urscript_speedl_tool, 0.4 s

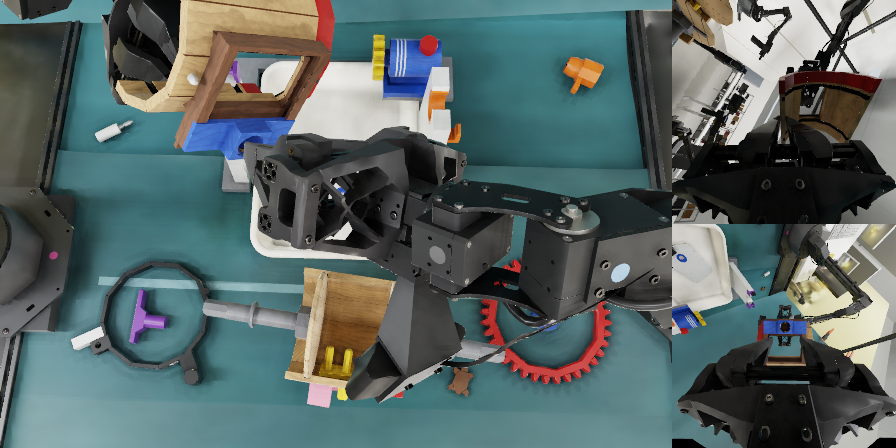R -38 386 173, -70 51 50, -70 -62 -36, 47. L -126 439 260, 54 -12 -83, 48 -77 42, 8. Camera 785, -1 95 30, 100 1 0

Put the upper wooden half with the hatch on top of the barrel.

speedl(in_tool([0.000, 0.000, 0.000, 0.01, 0.00, 0.00]), a=5) # right
rq_move(79) # right
speedl(in_tool([-0.001, -0.001, 0.000, 0.00, 0.01, 0.00]), a=5) # left
rq_move(255) # left
